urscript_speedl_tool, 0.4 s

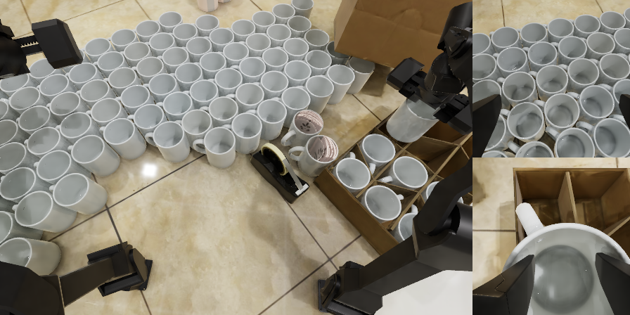R 439 445 338, 48 85 23, 57 -10 -82, 47. L -349 305 329, -25 68 69, 94 0 34, 86. Camera 642, 1 91 42, 100 -1 0

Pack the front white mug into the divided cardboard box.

speedl(in_tool([-0.014, -0.005, 0.023, 0.00, 0.00, 0.00]), a=5) # right
rq_move(22) # right
speedl(in_tool([0.000, 0.000, 0.000, 0.00, 0.00, 0.00]), a=5) # left
rq_move(0) # left
